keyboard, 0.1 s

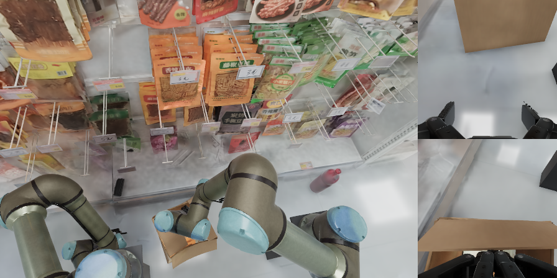R 51 1217 262, 41 88 23, 49 0 -87, 0. L -310 1483 183, 63 75 21, 23 7 -97, 88. Camera 1539, 8 86 50, 100 -9 0

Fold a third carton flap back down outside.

R> d4 r4 w3
